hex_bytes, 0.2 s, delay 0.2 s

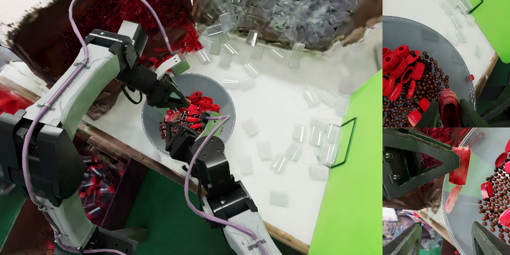R -37 568 204, -47 42 78, 65 76 -3, 46. L -27 566 280, 79 59 -20, 23 -58 -78, 18. Camera 752, -1 94 34, 100 1 0

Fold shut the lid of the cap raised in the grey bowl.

8347D484D82F824870AC3800800800800800800E0E
